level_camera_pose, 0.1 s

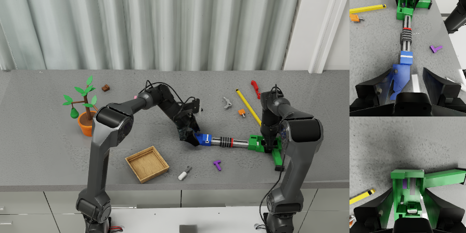R 342 1039 928, 11 99 1, -14 2 -99, 58. L 78 1020 947, 59 80 -14, -11 -9 -99, 65. Camera 1065, 0 70 71, 100 0 0
R585760482511599501486502401058 L520755487559580486489491401065

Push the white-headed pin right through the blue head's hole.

R585761482510599500486502401018 L518745475548587487508481402066
